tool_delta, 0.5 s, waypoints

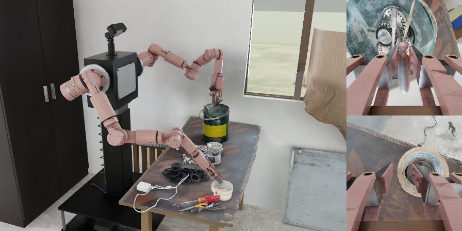R 227 863 1453, 64 77 3, 3 1 -100, 33. L 273 678 2094, -5 100 2, -65 -5 76, 18. Camera 929, 0 34 94, 100 0 0

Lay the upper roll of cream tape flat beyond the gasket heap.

R492499513500501500499 L500494560487497499482
